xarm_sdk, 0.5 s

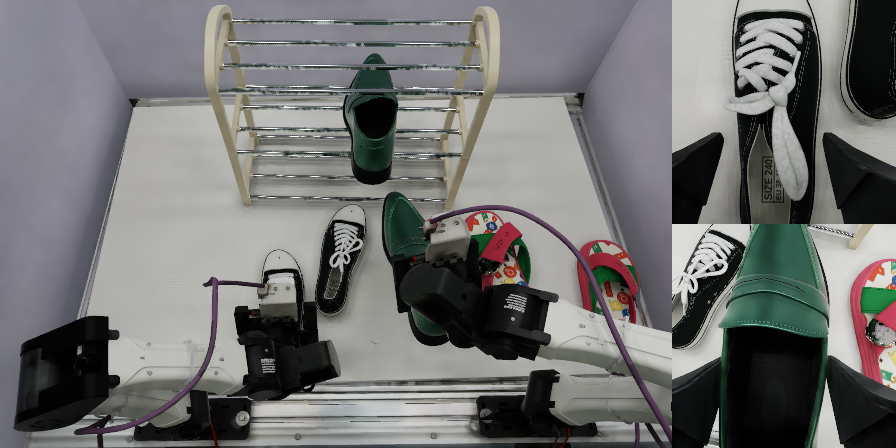R 198 -103 192, 83 14 -54, 20 -98 5, 81. L 163 153 57, 85 6 -52, 7 -100 -2, 81. Camera -144 44 952, 50 0 -87, -1 -100 -1
right.set_servo_cartesian([198.4, -102.8, 192.0, 175.0, -57.5, 15.6])
right.set_gripper_position(780)
left.set_servo_cartesian([163.2, 152.7, 57.1, -178.3, -58.3, 2.3])
left.set_gripper_position(780)

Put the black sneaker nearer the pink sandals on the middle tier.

right.set_servo_cartesian([200.2, -122.0, 287.5, 176.7, -69.3, 1.3])
right.set_gripper_position(387)
left.set_servo_cartesian([164.9, 151.1, 55.4, -179.4, -57.9, 3.3])
left.set_gripper_position(768)
